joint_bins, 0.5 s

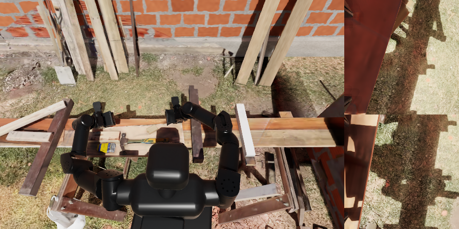R joints -79 -16 96 -62 -138 43 -53, 561 -27 9, 29 5 -96, 18 -98 0, 105. L joints -36 53 -21 -74 98 69 48, 532 468 13, 42 12 -90, 29 -96 0, 105. Camera -179 -38 1210, 55 3 -83, 2 -100 -2

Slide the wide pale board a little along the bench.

129 125 128 123 127 126 126 255 129 136 119 123 138 121 128 255
